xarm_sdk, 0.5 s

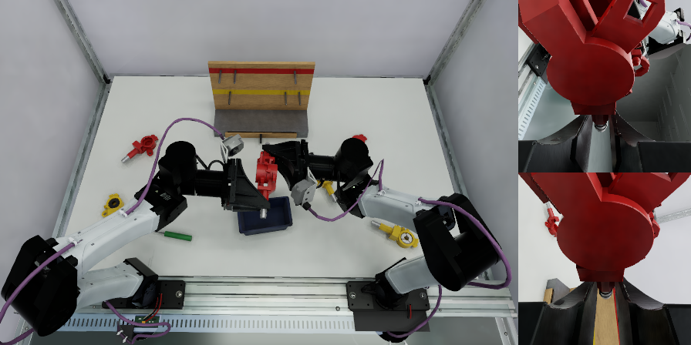R 272 1 249, 4 100 7, 27 -8 96, 17. L 139 7 259, -4 -100 -8, -14 -7 99, 17. Camera -174 16 938, 50 0 -87, 1 -100 0
right.set_servo_cartesian([272.3, 1.0, 248.6, 85.9, -15.5, 178.5])
right.set_gripper_position(158)
left.set_servo_cartesian([139.4, 7.5, 258.7, 94.6, -8.0, -2.7])
left.set_gripper_position(159)

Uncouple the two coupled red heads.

right.set_servo_cartesian([266.7, 5.8, 216.6, 84.9, -40.1, 181.2])
right.set_gripper_position(0)
left.set_servo_cartesian([139.0, 7.6, 227.1, 95.0, -30.7, -4.9])
left.set_gripper_position(0)
